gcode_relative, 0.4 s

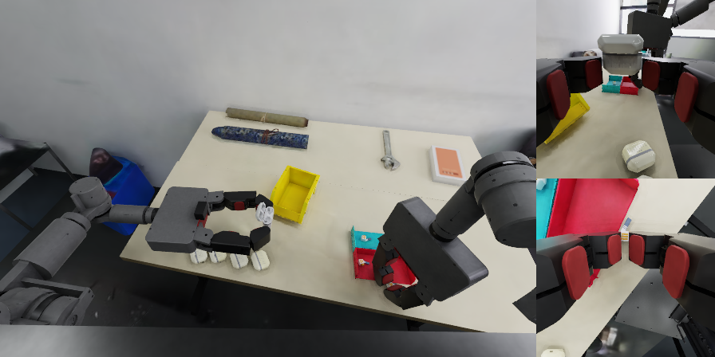R 388 -305 753, 1 1 -100, -94 -35 -1, 8. L 493 10 899, -6 -100 -1, -100 6 0, 37. Base. Camera 138 0 1455, 67 2 -74, 2 -100 -1

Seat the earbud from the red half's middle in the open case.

T1 G91 G1 X-0.8 Y-0.5 Z1.9 A-0.1 B0.2 C0.2 S0.0
T2 G91 G1 X0.0 Y0.0 Z0.0 A0.0 B0.0 C0.0 S27.2
